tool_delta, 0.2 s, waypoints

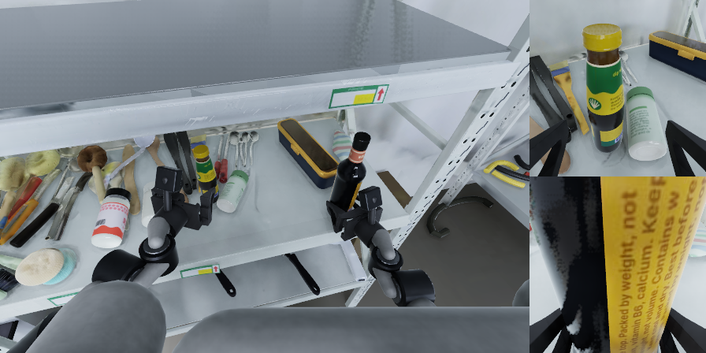R 193 528 423, -41 14 90, 91 -1 42, 60. L -157 452 400, 27 20 94, 96 0 -28, 79. Base. Camera 581, 0 72 70, 100 0 0

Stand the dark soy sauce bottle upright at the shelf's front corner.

R489500498501499500489 L485484498501496499501 B500500500
